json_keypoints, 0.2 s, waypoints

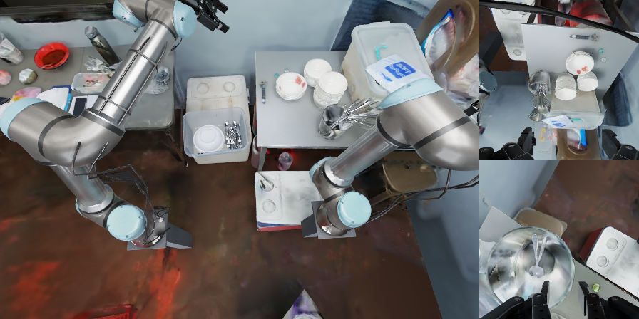R 332 -893 269, 0 1 -100, -48 88 1, 40. L 576 12 524, 0 -76 -64, 100 0 -1, 87. Camera -142 7 1076, 38 -1 -92, -6 -100 -1
{"right": {"points": [332.3, -894.0, 389.5, 346.3, -919.4, 269.2, 317.7, -866.9, 269.7]}, "left": {"points": [576.6, 103.7, 601.1, 629.6, 12.1, 523.3, 522.7, 11.9, 524.2]}}

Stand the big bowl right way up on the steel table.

{"right": {"points": [335.9, -837.3, 435.5, 351.1, -862.1, 315.3, 320.1, -810.8, 315.7]}, "left": {"points": [576.6, 103.7, 600.9, 629.8, 12.1, 523.1, 522.4, 11.9, 524.0]}}
